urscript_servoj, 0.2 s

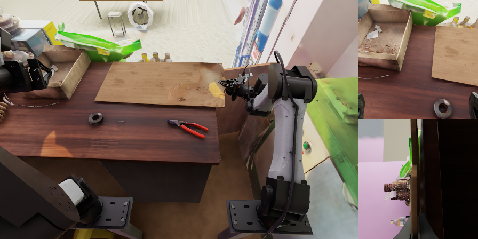R joints -10 155 81 73 -68 90, 541 -180 10, 53 85 -1, -1 0 -100, 4. L joints 47 59 56 -35 33 22, 271 397 259, 85 12 -51, 14 -99 1, 97. Camera -96 -8 543, 62 2 -79, 2 -100 -1
servoj([-0.1790, 2.7006, 1.4170, 1.2742, -1.1934, 1.5757]) # right
rq_move(245) # right
servoj([0.8206, 1.0214, 0.9723, -0.6072, 0.5723, 0.3874]) # left
rq_move(2) # left

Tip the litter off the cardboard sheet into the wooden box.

servoj([-0.1801, 2.7090, 1.4097, 1.2833, -1.2027, 1.5838]) # right
rq_move(255) # right
rq_move(0) # left
